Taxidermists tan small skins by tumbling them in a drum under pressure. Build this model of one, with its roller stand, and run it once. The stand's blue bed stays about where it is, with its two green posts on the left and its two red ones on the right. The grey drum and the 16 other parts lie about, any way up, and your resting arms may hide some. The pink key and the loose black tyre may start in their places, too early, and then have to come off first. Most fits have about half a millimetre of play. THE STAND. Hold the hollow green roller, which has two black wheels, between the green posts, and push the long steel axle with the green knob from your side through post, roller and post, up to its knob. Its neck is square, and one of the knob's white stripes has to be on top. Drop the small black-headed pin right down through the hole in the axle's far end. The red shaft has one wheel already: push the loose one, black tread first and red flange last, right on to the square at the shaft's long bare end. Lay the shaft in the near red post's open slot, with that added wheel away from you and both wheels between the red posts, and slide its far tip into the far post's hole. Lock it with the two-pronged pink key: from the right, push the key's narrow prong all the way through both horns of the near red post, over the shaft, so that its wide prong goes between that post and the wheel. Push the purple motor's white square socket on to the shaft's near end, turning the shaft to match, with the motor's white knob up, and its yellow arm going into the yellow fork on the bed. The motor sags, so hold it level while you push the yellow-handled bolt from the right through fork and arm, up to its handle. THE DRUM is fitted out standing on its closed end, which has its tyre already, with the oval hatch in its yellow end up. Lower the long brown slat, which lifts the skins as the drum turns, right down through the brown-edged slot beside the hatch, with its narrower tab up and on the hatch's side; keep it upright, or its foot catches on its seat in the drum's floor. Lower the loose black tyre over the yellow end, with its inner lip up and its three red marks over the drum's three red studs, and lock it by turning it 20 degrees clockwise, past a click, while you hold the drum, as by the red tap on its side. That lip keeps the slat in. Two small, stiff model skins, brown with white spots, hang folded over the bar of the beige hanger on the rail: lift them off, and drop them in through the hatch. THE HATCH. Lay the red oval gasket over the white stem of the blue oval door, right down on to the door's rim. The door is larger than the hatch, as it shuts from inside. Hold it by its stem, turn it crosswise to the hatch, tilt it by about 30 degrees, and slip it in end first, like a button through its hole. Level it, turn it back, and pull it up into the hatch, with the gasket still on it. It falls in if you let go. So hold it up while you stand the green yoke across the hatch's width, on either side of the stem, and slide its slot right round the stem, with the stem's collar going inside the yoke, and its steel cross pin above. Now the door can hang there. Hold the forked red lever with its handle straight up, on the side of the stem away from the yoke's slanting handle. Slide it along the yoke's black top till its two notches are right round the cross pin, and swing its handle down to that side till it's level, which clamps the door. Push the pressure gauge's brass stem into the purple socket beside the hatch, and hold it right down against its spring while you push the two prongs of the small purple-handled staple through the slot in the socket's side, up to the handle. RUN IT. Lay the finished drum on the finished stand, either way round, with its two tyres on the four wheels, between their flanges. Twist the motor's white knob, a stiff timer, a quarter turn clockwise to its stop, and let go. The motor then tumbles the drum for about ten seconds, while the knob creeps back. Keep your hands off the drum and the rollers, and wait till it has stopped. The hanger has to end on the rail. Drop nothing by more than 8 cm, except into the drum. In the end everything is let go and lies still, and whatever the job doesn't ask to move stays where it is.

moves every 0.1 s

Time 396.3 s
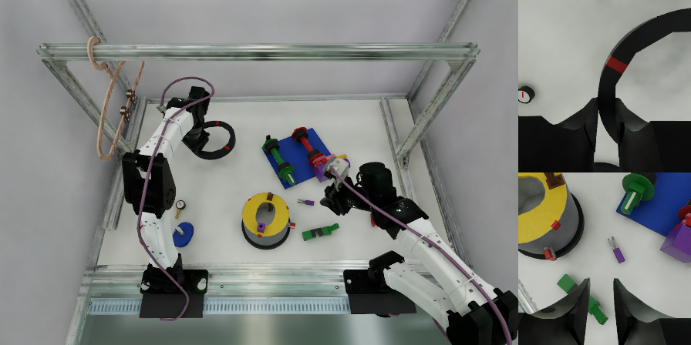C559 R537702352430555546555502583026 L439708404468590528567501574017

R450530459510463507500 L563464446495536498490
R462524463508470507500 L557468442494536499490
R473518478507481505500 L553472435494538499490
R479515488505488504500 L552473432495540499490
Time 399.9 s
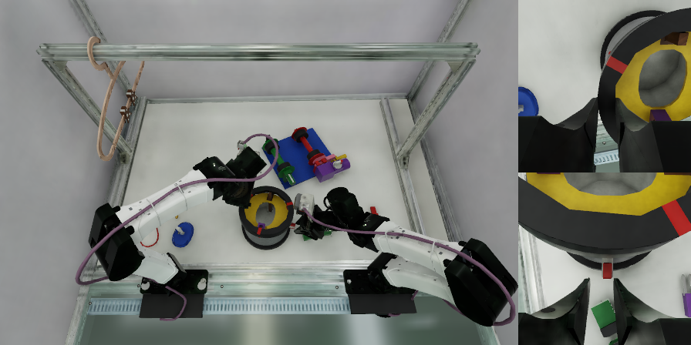C559 R519722339416551519523502597026 L480703352511592539597499475017

R494506509503503500500 L498501498505497503490
R494506509503503500500 L497501499506497503490
R494506508503502500500 L497501500507497503490
R494506508503502500500 L497501501507497503490
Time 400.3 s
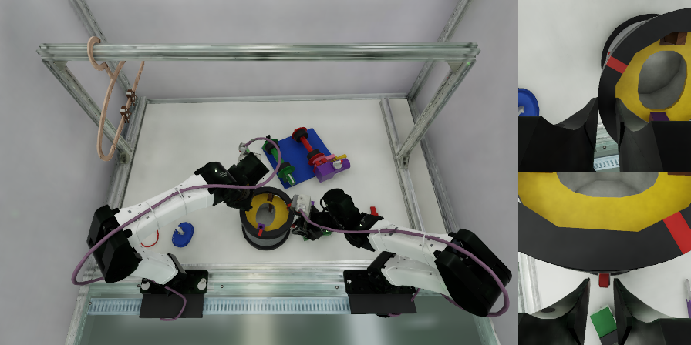C559 R517725339416551518523502597026 L481703351509590543597502475017

R496504508503502500500 L497501502507497504490
R498501507503503501500 L498502502507497504490
R499499507503503501500 L497504503505497503490
R500499506502503500500 L497507504504497502490
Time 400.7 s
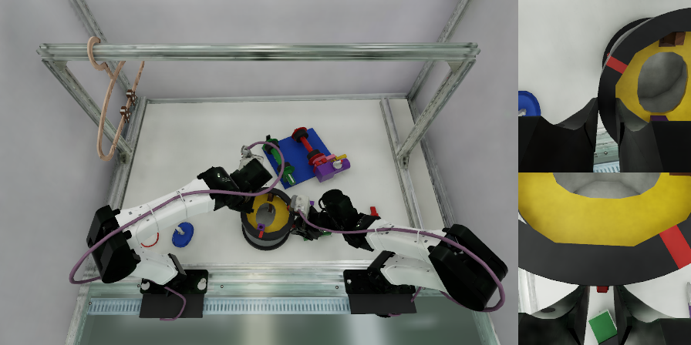C559 R517725339416551519523502597026 L482704351508588548597505474017

R500499506502503500500 L493507505502497501490
R500499506502502500500 L490505506502497501490
R500499505 L489505506501497499490
R500500504 L490507505500498497490
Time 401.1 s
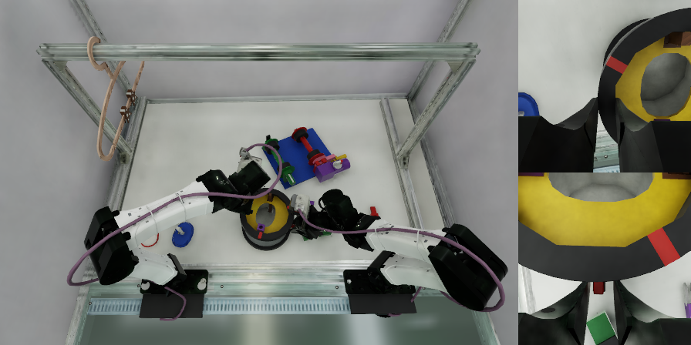C559 R516725340416550521524501597026 L480706351509587548597504475017

R500500502 L491509505499498495490
L494510504499499494490
L495507504499499496490
L497507503
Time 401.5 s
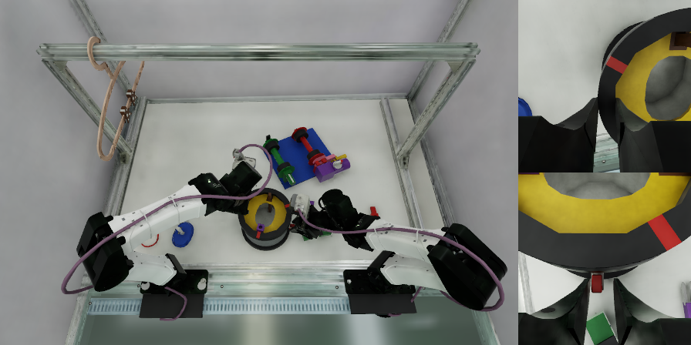C559 R516725341416550521525500597026 L479708351514587548597498476017

L497506503
L498507502
L498508502
L498506503
